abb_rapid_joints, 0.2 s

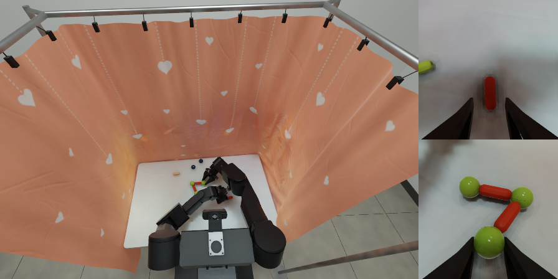R joints -66 -7 98 -17 26 62 -75, 475 47 27, -47 66 -59, 80 60 4, 33. L joints 27 -10 -52 93 32 -23 -62, 354 -102 53, 16 -63 -76, -97 -24 -1, 38. Camera -117 26 1252, 63 -2 -78, -3 -100 -1
T_ROB_R: MoveAbsJ [-65.9,-7.0,98.2,-16.7,25.7,61.5,-75.0], vmax, fine, tool0;
T_ROB_R: g_MoveTo 33.1;
T_ROB_L: MoveAbsJ [26.8,-9.6,-51.9,93.1,31.9,-23.0,-62.2], vmax, fine, tool0;
T_ROB_L: g_MoveTo 38.1;

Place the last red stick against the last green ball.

T_ROB_R: MoveAbsJ [-65.8,-7.2,98.4,-16.7,25.8,61.3,-75.3], vmax, fine, tool0;
T_ROB_R: g_MoveTo 23.0;
T_ROB_L: MoveAbsJ [26.3,-9.1,-51.6,92.6,30.9,-22.2,-61.6], vmax, fine, tool0;
T_ROB_L: g_MoveTo 37.3;
